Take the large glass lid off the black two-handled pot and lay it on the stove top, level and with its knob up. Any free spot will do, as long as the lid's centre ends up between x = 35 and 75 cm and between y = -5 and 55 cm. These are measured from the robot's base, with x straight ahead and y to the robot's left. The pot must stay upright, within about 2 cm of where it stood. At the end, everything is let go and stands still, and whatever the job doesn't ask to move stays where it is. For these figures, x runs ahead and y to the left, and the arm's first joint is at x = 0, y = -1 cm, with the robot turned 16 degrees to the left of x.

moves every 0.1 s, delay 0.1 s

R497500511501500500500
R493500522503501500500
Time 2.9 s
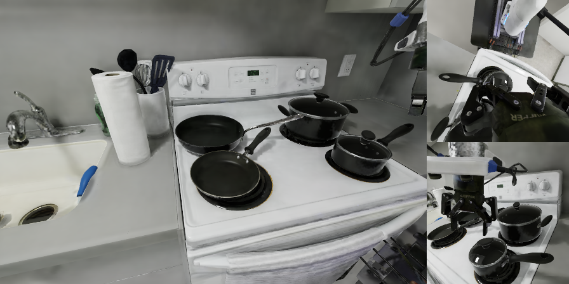C532 R632553361495595468423476440089e664463270

R488499540505501499500
R483498554506502499500
R477497568507502498500
R473498578508502498500
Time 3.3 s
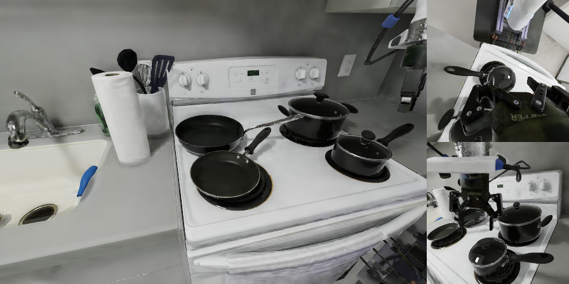C532 R629553372496597474423481439089e660462276

R470498584508503498500
R469498586509503498500
R469498587509504498500
R469498587509504498500
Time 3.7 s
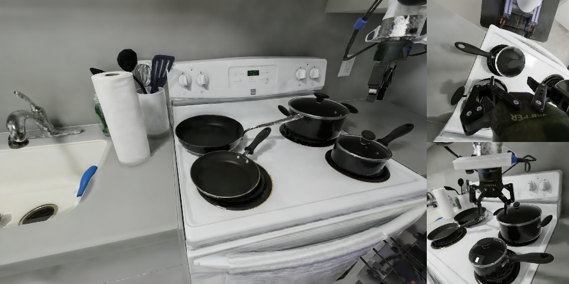C532 R623553391497598483422487439089e654463288

R469497587509504498500
R469497587509504498500
R471497580508504499500
R473497573507504499500
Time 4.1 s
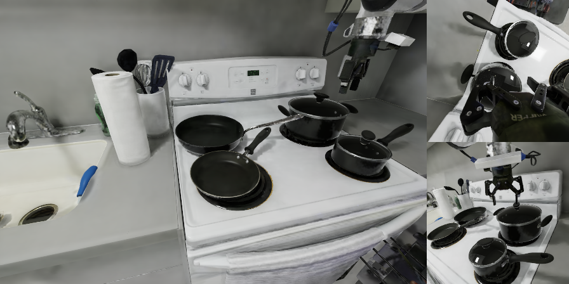C532 R615553416499600493420495440089e644467304

R478497561506503499500
R482497552505503499500
R486497539504503500500
R490496528503503501500
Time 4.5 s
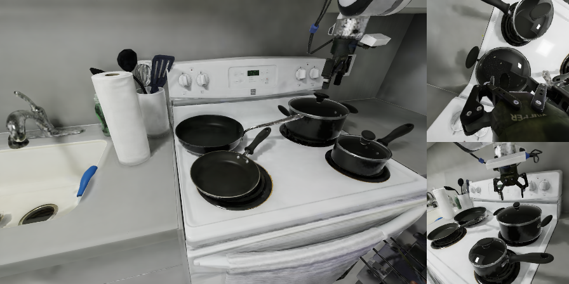C532 R610554430501600498419500441089e639472314

R494496519502502501500
R496495513
R497495509
R497496507
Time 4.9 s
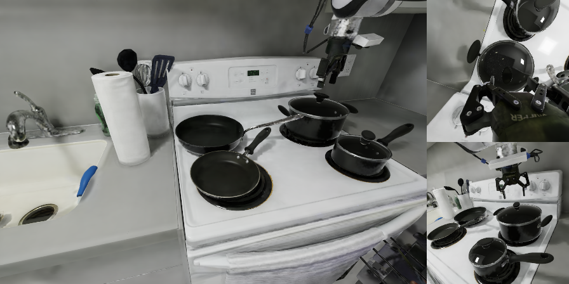C532 R610554433501600499419501441089e637474317

R498496506
R498497506
R498497505
R498498504
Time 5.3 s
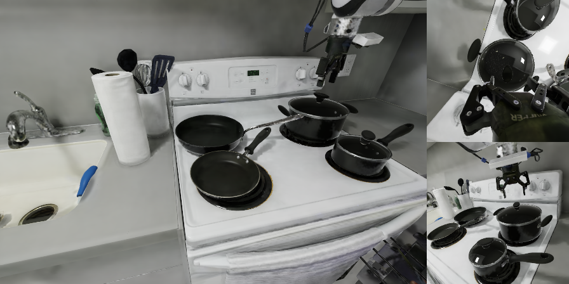C532 R609553434501600500419501441089e637474317

R499499501
hold
R500500498
R500500498
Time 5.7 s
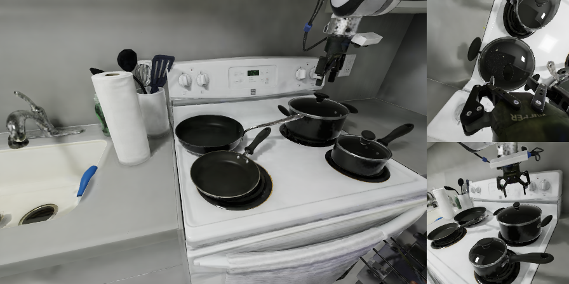C532 R609553435500600500418500442089e637475318

hold
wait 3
R500508500500498500500
R500517500500496500500
R499526501500494500500
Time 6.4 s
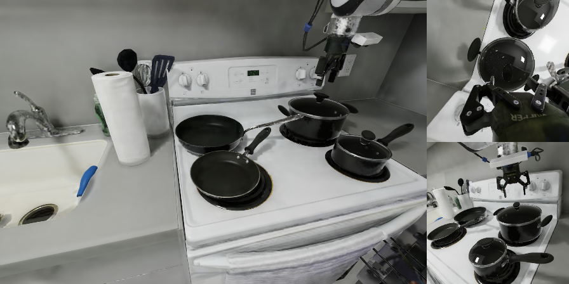C532 R609553435500600499418500442089e637475319

R500533502500491500500
R500533502501491501500
R501530502502493501500
R501522501502494502500
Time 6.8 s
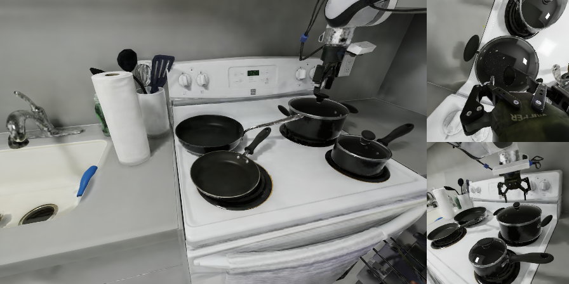C532 R609561435501600498421500439089e636476321

R501516499502495502500
R500511499502496502500
R500508499503496501500
R500506499503496501460
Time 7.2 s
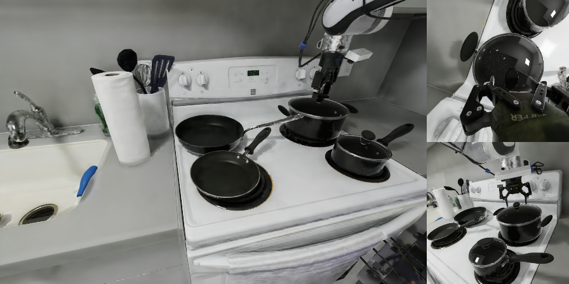C532 R609565436501600497422499438089e635477322

R500505499502496501460
R501504499502496501460
R501504499502497501460
R501504499502497501460
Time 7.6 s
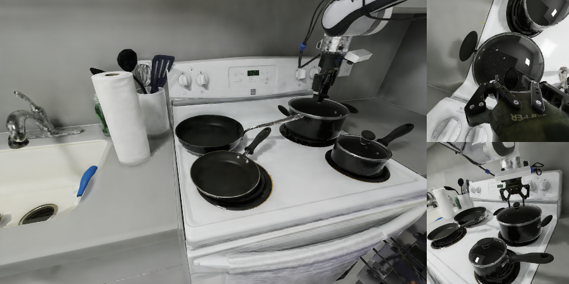C532 R608566436501600498422499437057e635477322

R501503498502497501460
R501501497501498501460
R501499496501499501463
R502498497501499500465
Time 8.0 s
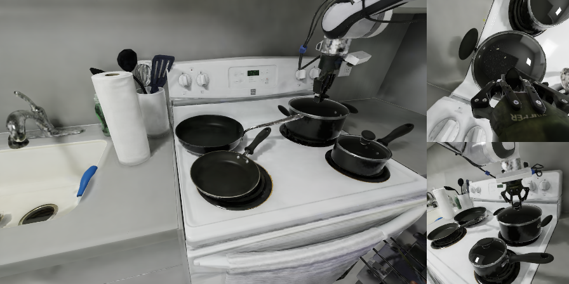C532 R608567436500600499423500436035e635477321

R502498497500500500465
R501498497500500500465
R501498498
R500498499
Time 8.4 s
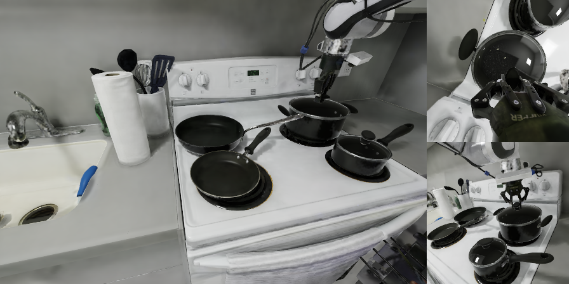C532 R609567435499600500424500435035e636476320

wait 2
R500498500
R500497500
R500492500
R500488500
R500479500
R500470500
R500463500
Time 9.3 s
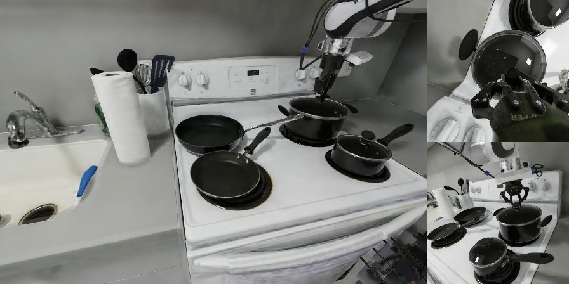C532 R609566435499600500424499435035e636476320

R500459501
R500463503
R500469505
R501478507
